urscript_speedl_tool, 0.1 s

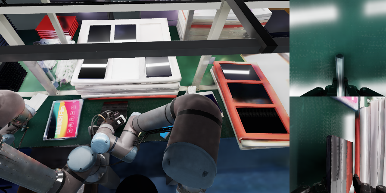R -188 865 419, -4 71 71, -4 -71 71, 49. L -758 954 442, 4 88 47, -100 0 7, 13. Camera 972, 0 83 56, 100 -1 0

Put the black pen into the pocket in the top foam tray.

speedl(in_tool([0.000, -0.099, 0.047, 0.02, 0.01, 0.00]), a=5) # right
rq_move(61) # right
speedl(in_tool([0.000, 0.000, 0.000, 0.00, 0.00, 0.00]), a=5) # left
rq_move(255) # left
